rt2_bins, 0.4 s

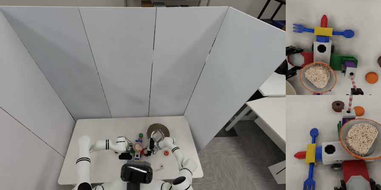R 353 -98 29, 7 53 -84, 99 -14 -1, 50. L 375 57 138, 34 -7 -94, 7 100 -5, 5. Camera -84 -34 1295, 66 -4 -75, -4 -100 1

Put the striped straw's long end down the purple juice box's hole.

0 128 128 128 128 128 128 114 127 128 116 128 128 128 255
